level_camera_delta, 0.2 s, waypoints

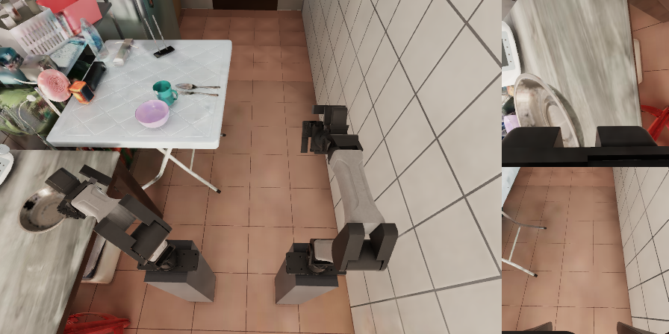R 225 694 520, 0 70 72, 100 1 0, 74. L -594 779 306, -65 73 20, 71 68 -18, 5. Camera 903, 0 84 54, 100 -1 0

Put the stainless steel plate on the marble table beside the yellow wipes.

R500500500 L465520436499483500495
